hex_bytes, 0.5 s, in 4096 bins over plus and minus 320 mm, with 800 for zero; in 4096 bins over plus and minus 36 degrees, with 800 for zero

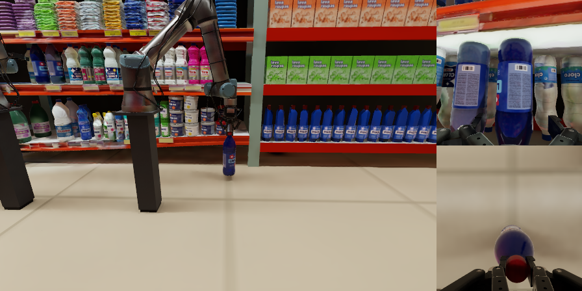R 70 336 1303, -1 100 -1, -100 -1 4, 30. L -1256 -107 1507, 23 18 96, -97 1 23, 87. Camera 644, 0 30 95, 100 0 0

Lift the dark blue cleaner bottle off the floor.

65FADB5607FB825762FFE800800800800800800001
